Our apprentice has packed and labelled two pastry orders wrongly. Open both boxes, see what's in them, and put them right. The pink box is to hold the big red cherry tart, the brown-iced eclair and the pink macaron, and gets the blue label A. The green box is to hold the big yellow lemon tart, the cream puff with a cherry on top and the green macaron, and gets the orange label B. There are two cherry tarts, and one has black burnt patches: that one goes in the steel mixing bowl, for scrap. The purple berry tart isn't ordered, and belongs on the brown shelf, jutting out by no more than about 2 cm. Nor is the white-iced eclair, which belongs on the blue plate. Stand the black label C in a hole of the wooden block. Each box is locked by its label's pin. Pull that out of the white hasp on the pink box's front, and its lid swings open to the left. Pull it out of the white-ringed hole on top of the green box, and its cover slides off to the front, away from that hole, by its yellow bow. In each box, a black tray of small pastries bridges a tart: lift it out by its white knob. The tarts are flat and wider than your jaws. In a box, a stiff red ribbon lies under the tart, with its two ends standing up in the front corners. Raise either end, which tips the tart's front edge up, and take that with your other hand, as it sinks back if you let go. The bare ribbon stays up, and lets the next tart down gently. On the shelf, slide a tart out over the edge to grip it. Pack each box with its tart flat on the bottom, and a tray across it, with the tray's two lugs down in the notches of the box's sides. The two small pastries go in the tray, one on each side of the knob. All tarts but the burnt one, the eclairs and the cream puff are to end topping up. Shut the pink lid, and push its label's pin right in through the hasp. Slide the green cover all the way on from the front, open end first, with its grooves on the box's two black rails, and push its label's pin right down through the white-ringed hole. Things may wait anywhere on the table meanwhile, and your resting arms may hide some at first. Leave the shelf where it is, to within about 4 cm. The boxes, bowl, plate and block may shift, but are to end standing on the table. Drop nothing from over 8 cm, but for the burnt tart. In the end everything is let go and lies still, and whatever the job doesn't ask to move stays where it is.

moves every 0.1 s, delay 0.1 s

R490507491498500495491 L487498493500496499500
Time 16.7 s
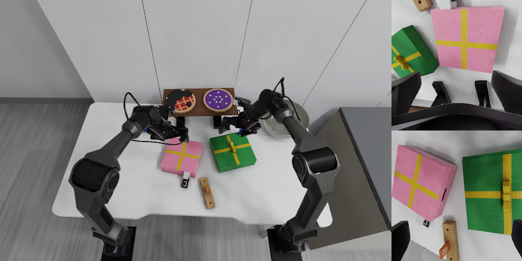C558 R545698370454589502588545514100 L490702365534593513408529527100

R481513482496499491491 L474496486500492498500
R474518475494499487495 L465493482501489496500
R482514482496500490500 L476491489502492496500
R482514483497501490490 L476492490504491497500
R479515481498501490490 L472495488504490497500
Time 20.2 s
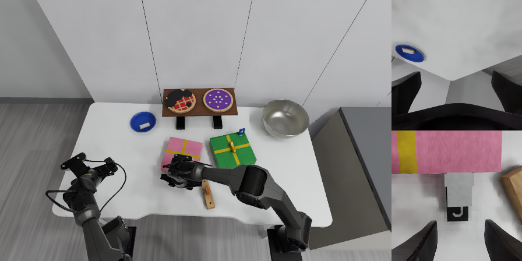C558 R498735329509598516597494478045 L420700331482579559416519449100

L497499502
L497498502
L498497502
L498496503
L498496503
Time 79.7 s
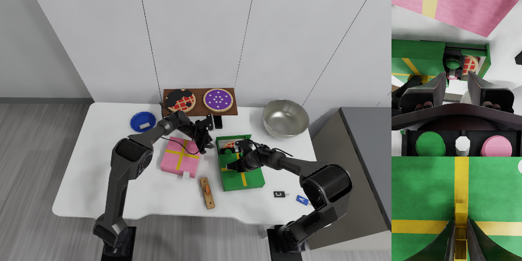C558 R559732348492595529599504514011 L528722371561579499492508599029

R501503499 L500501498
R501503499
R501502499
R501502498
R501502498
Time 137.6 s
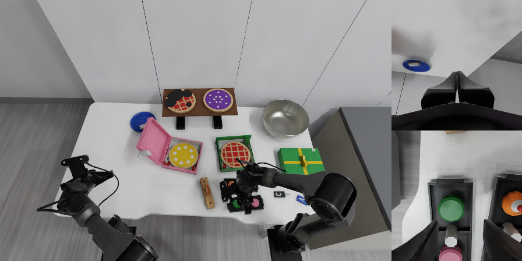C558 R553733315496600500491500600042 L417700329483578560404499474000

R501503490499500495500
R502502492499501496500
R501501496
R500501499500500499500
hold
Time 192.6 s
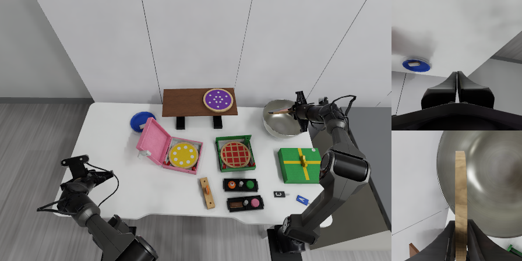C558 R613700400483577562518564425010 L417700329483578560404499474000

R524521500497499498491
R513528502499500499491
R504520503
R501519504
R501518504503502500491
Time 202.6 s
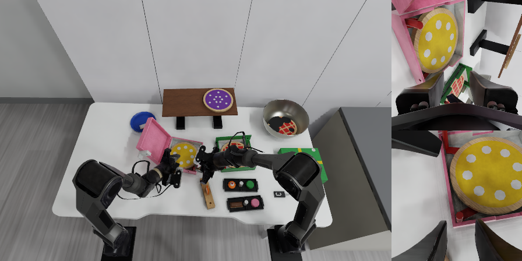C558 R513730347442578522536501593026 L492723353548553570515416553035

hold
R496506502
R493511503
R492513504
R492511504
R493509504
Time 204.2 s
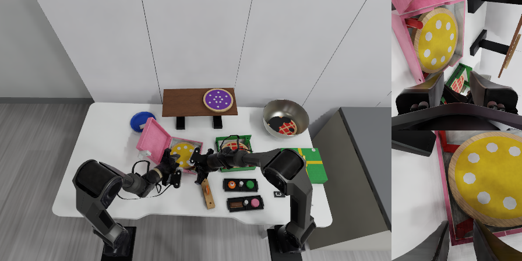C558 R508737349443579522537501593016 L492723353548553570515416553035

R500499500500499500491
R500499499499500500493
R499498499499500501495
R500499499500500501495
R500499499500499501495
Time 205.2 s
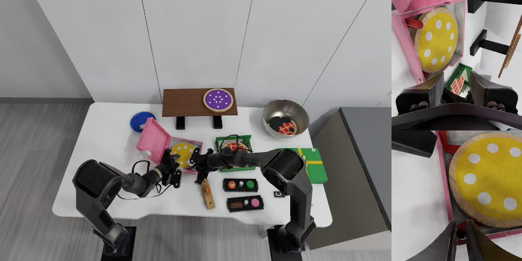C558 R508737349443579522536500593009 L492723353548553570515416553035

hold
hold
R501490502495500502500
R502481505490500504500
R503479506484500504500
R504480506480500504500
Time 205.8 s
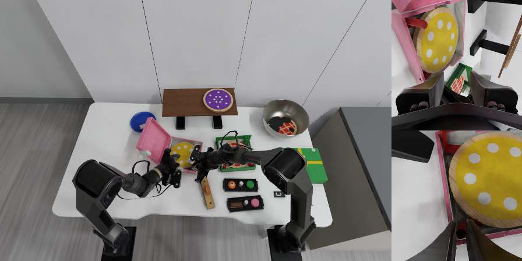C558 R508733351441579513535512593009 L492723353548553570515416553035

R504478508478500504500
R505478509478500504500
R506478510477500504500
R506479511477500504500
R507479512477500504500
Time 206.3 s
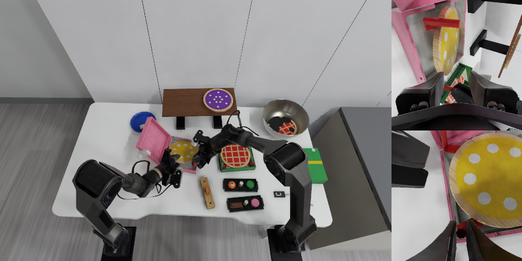C558 R509725356436577492534537586009 L492723353548553570515416553035

R507480513477500504500
R504486508485500503500
R501492502492500502500
R501496498497500501500
R501497498
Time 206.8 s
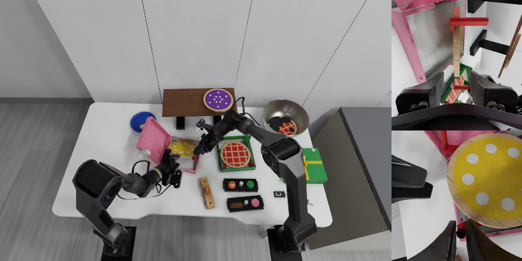C558 R509721360434572479533553579009 L492723353548553570515416553035

R501498498
R501497498
R501498498
R501497498
R501497498
R501498498
R501498498
R501497498
R501497498
R501497498
R501497498
R501498498 L502501511503500500500
R501498498 L504502521505500499500
R500498498 L504501520505500499500
R500498498 L504502520504500500500
R500498498 L504506518503500500500
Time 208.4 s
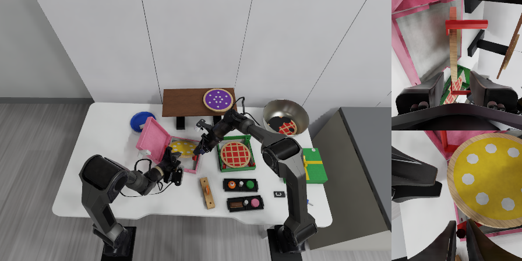C558 R509721360434572479533553578009 L493724357549550572514414550035

R500498498 L504507518
R500498498 L503506517501499499500
R500498498 L503505516
R500498498 L503505514
R500498498 L502504511
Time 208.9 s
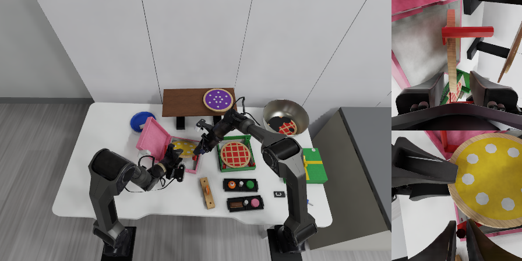C558 R510720360433572479533553578009 L495727362549549572514414549035

R500499498 L501504506500499500500
L500504502499500501500
L499505500
L499505499498500501500
L498504500498500501465
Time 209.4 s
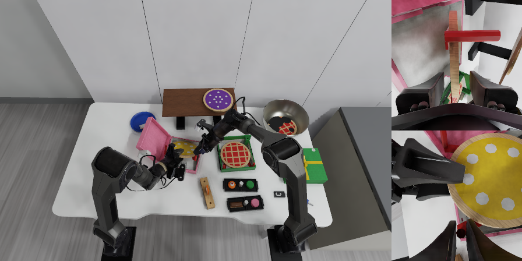C558 R510720359433571479533554578009 L495729362549550572514414550035

L498504500499499501465
L498503501499499501480
L498502502499499501491
L498502501500500501491
L498502501500500501491
L498502502
L498502502
L498502502
L498502502
L498502502
L498502501
L499502502
L499502501
L499502501
L498502502
L498502502
L499502501
L499502501
R500500500500500500515 L499502501
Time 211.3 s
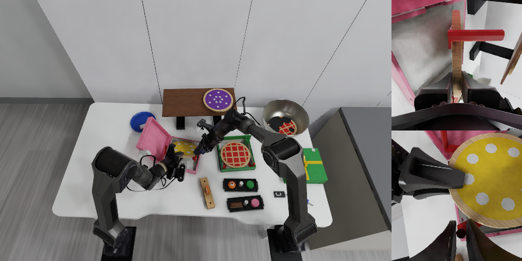C558 R510720359433571478533554578009 L495729362549550571514415551010

R500500500500500500515 L498502502
R500500501500500500509 L498501502
R500501504 L499501501
R500502505
R499502506 L499501501
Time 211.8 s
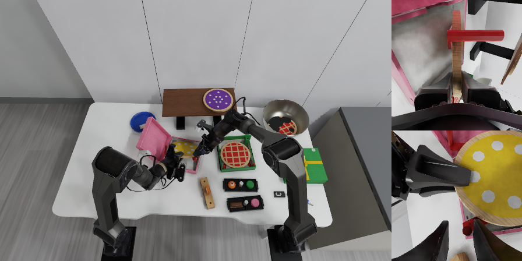C558 R510720358433570476531556577023 L495729362549551571514415551010

R507492508 L499501502
R515482510 L498501502
R520476512503501500500 L499501501
R522475512503501499500
R514487510503500499500 L498493502501499501491
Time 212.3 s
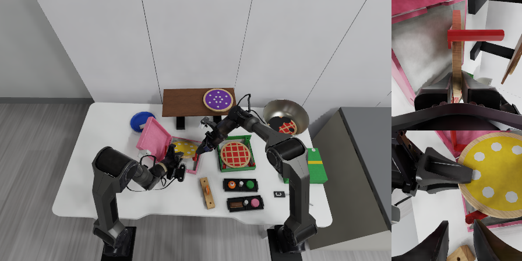C558 R514713359432569475531557576023 L495729362549551571514415551010

R506500509503501498500 L496485503502498501491
R502505508503501498500 L498477503502499500491
R501505508503501498500 L500470504
R501505508503501498500 L500467505
R501505508503501498500 L499465506502498498491
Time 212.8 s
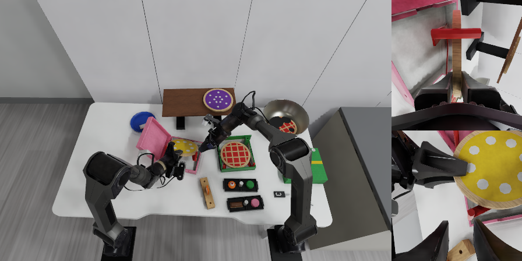C558 R516711359432569475531558576023 L494722362548551571515415551010

R501505508504501498500 L500472507502499498491
R501505508504500498500 L500474508
R502505508504501498500 L501475508
R502505509503501498500 L502474508
R501505509503501499500 L502475508502499498491
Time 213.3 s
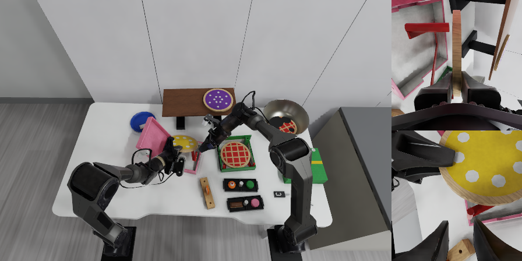C558 R516711359432569475531558576023 L494714363548551571515415551010

R501505508503501499500 L502478508502499498491
R501505508503501498500 L501483507
R501505508503501498500 L501489504
R501505508503501499500 L502494502501500499491
R501505508503501499500 L502497501
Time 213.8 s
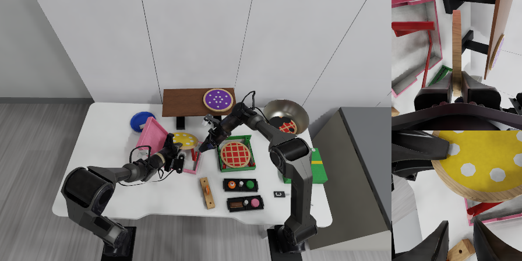C558 R516711359432569475531558576023 L494712363548552571515415551010

R501505508503501498500 L501499500500500500491
R501505508503501498500
R501505508503501499500
R501505508503501499500 L501498501
R501505508503501498500 L501498501
R501505508503501498500 L501498501
R501505508503501499500 L501498501
R501505508503501499500 L501498501
R501505508503501498500 L501498501
R501505508503501498500 L501498501
R501505508503501499500 L501498501
R501505508503501499500 L501498501
R501505508503501498500 L501498501
R501505508503501498500
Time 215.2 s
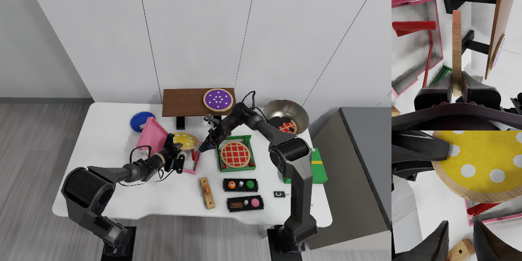C558 R516711359432569475531558576023 L495712363548552571516415551010

R501505508503501499500
R503504507508501496500 L501483504504500500491
R506504506513501494500 L501468506509499500491
R509503506517501492500 L502457508513499500491
R507503507515501493500 L502462507511500500491
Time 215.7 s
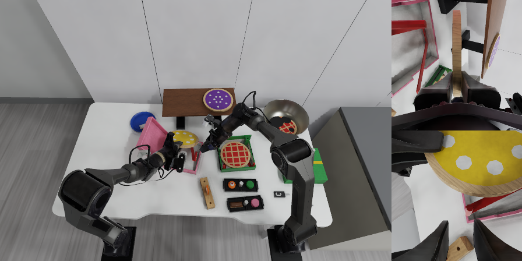C558 R518711358435573480533551579023 L495706364547547574516412545010

R508505508516500493500 L499464514510498500491
R509506509518500492500 L497465521509495499491
R510506509520501491500 L495464525509494499491
R511506509521500491500 L494473533506492498491
R512506511522500491500 L493484539502491497491
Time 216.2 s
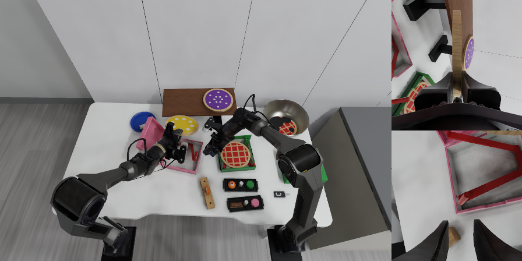C558 R521711356442581492536534587023 L495693372544537582514407535010

R511506512521499492500 L493494540500490497491
R511505512522499492500 L493498541500491497491
R511505512522498492500 L493498542502491497491
R511504512521498493500 L493495542503491497491
R511503513522497493505 L492495543505492498491
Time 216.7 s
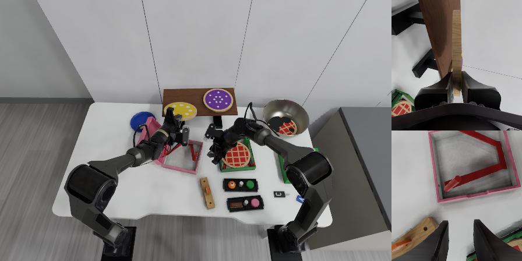C558 R526714355452587511536508593024 L494692391534535587505407536010

R511502513522496493505 L492495545507492499491
R509501512521496494500 L493495542507493499491
R511501512523494494500 L497499524504496500491
R512501512526493493500 L501503508501499500491
R513501511528491493500 L500502501
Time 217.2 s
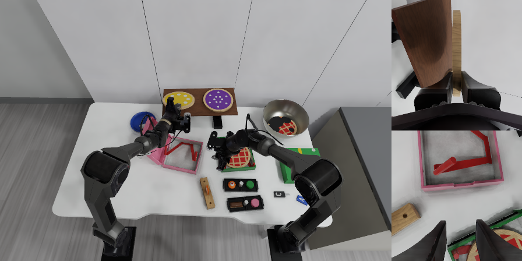C558 R531716355458587526530486594027 L492694401528532590503406533010

R513500511529490493500
R513498511528489494500 L500498501
R512497511528488495500 L500498501
R513496511528487495505 L500498501
R514496511528487496505 L500498501
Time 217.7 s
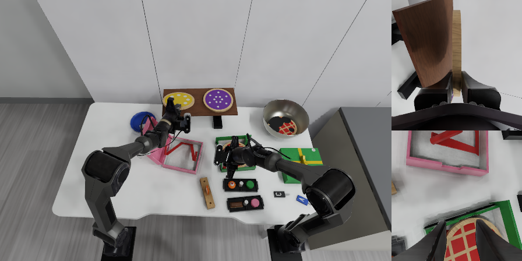C558 R540719354461579548512453587031 L492694401528533590503406533010

R514496509528487497500 L500497501
R513495507528486498500 L500497500
R515497506527485499500 L500498500
R514499504524486501500
R508497504519488502500
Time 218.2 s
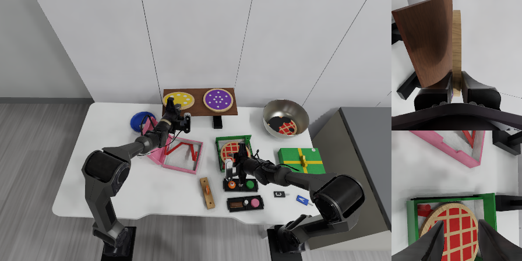C558 R549722354456566561495431572032 L492694402528532590503406533010

R505495503515491504500
R504495503513493505500
R504497502511494505500
R502497502510494505500
R501496502509494505500
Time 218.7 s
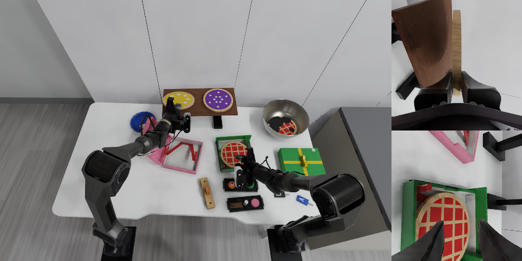C558 R554723353450557566494422562032 L492694402528532591502405532010

R500496502508494505500
R500496502508494504500
R500496501508495504500
R497496501506496504500
R494495501504497504500
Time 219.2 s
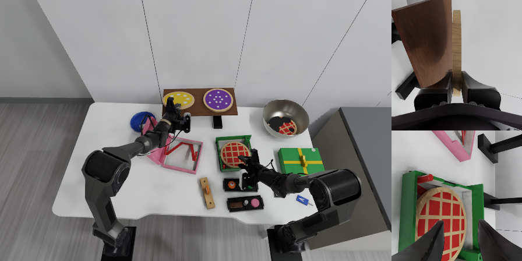C558 R557723353447551567495418557032 L492694402528532591502405532010

R493495502503497503500
R493495502503497503500
R493495502503497503500
R493495502503497503500
R493495502503497503500
R493495502503497503500
R494496502502498502500
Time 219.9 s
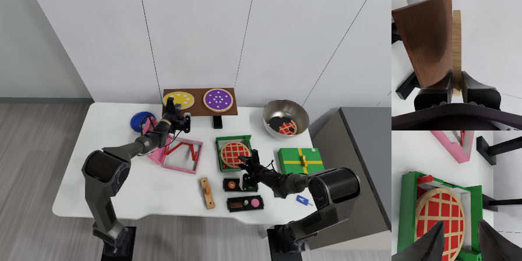C558 R556723353445549567495417556032 L492694402528532591502405532010

R496497501
R498498501
R498498501
R498498502
R498498501
R498498501
R498498501
R498498501
R498498501
R498498501
R499498502
R499498502 L501505500501500499491
R499498502 L502508500
R499499502 L503510500502500498491
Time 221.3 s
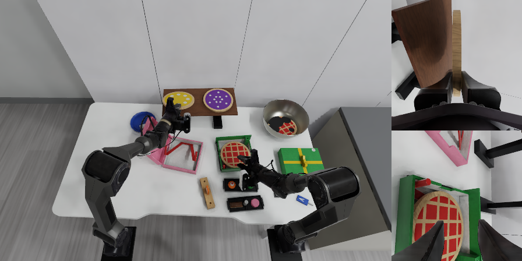C558 R556722353444549567495417556032 L492694402528530591502405531010

R500498502 L502512500
R499498502 L502512500
R499499501 L501512500
R499499501 L501510500
R499499502 L501510500498500501491
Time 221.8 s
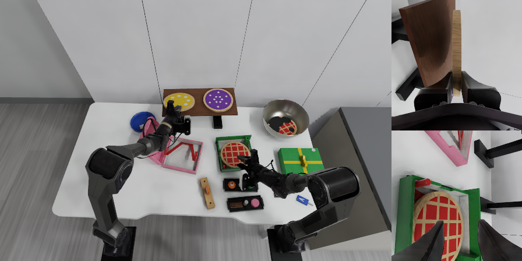C558 R556722353444549567495417556032 L493698402529529591500405530010

R499498502 L501510499497500501491
R499498502 L501508499
R500499502 L501507499
L501507499
L500507500
R499499501 L500507500
R499499501 L500507500
R498499501 L500507500
R499499501 L500507500
L500507500
L500506500
R499499501 L500506500
R499499501 L500505500
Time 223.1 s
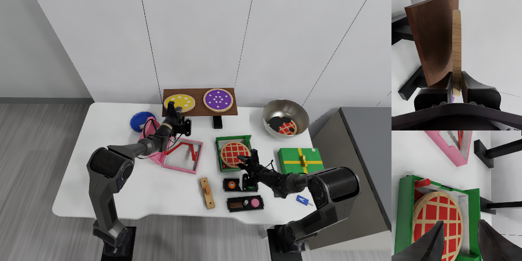C558 R556722353444549567495417556032 L493699401529530591501405531010

L500504500
L500504500
L500503500
hold
hold
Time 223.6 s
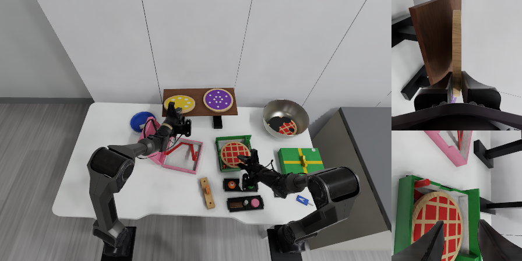C558 R555722353444548567495417555032 L493700401529531591502405532010

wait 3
L500499500500500500515
L500500500500500500515
L500500500500500500511
hold
hold
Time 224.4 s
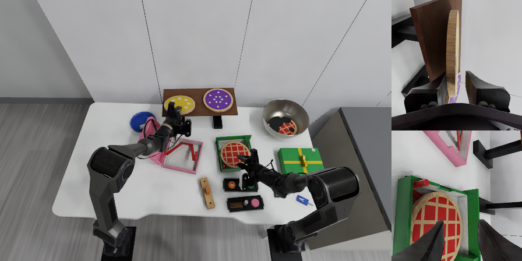C558 R555722353444548567495417555032 L493700401529531591502405532024

hold
L499502500501499499517
L498505500502498498518
L499511500502499499525
L499517499501500500517
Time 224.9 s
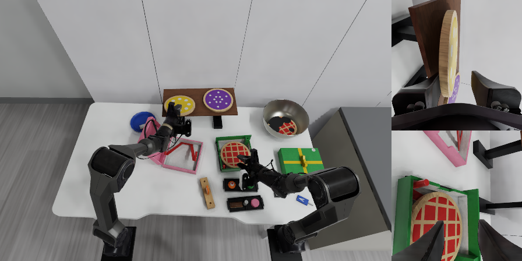C558 R555722353444548567495417555032 L493700402528529592501405530050

L500515498500501500508
L499513499500500500516
L497511500500500500515
L496512500499500500507
L496513499
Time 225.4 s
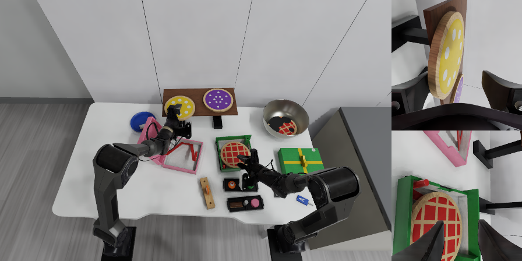C558 R555722353444548567495417555032 L493704402528528592500404529072

L496513499
L498513497
L500512496497501501500
L501510496497501501500
L499509497
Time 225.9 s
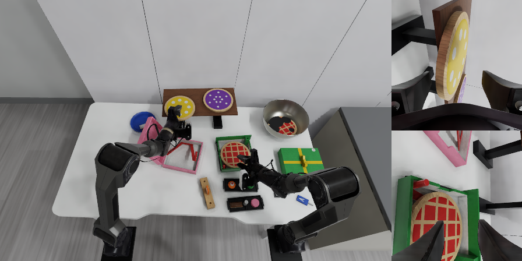C558 R555722353444548567495417555032 L493707402528529592501405530072

L499509497
L499509497
L499509497
L499509497
L499509497
L499508497
L499506498
L499503499
hold
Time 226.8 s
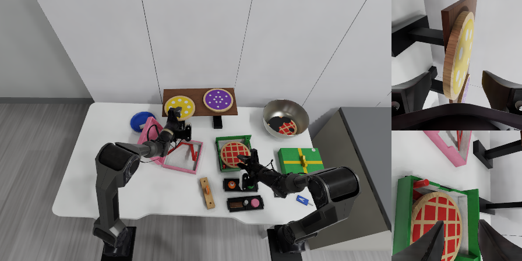C558 R555722353444548567495417555032 L493709401529531591501405532072

hold
hold
L504491487502499500500
L509482474504498499500
L517483465500499497500
L522484464495499495500
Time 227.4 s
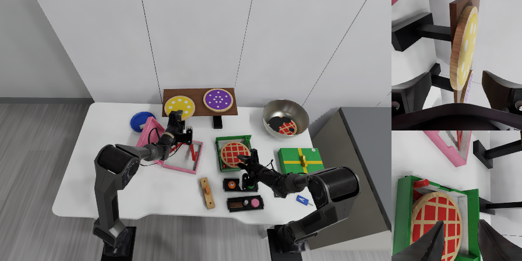C558 R555722353444548567495417555032 L496708394529532590501405533072

L515489477495499496500
L517492483491499492491
L520493486487499488491
L524494484483499485490
L526494484482499484494
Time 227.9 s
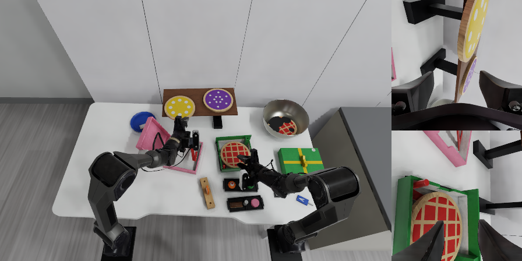C558 R555722353444548567495417555032 L504706385532542585491412547061

L526495484482499484492
L526496483481500485495
L526497483481500485492
L527497482481500486494
L528502481480500487492
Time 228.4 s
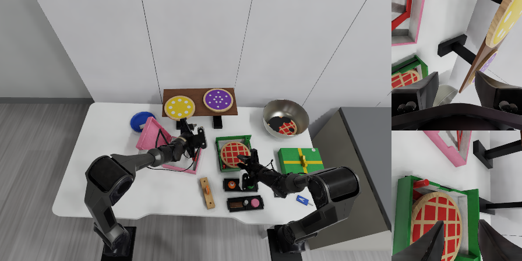C558 R555722353444548567495417555032 L513708377540558571476432569048

L529507480479501488494
L531511476478502489491
L533514473478503490493
L533518471479504492489
L532519471480505493492
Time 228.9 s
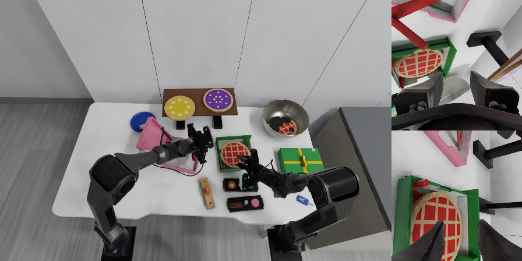C558 R555722353444548567495417555032 L524714367549571551470459586033

L526515477484504495500
L525517477485504496493
L524517477486503496494
L523517478487503496500
L521515481488501496500
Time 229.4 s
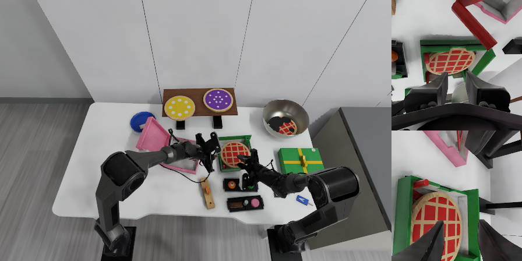C558 R555722353444548567495417555032 L532723358554578532471481594024

L518511485489500496500
L516508488491500496500
L514506490492499496500
L512504491494500496500
L511503493495500497500
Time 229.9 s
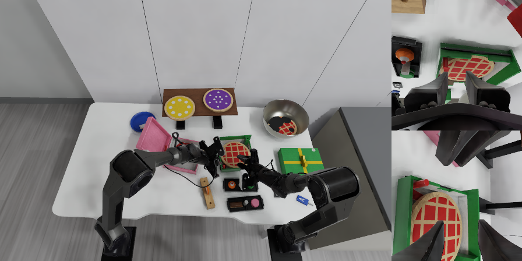C558 R555722353444548567495417555032 L536729353556580523469494595024

L511501494495500497500
L510499495497500497500
L507499495498501498500
L504500495499502500500
L502501495
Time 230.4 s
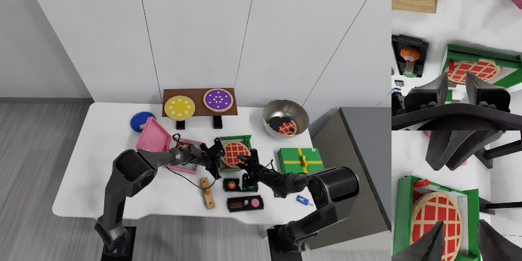C558 R555722353444548567495417555032 L537730352556580521467498594024

L503500495
L503499496
L503499496
L503499496
L503499496
L503499496
L503499497
L502499498
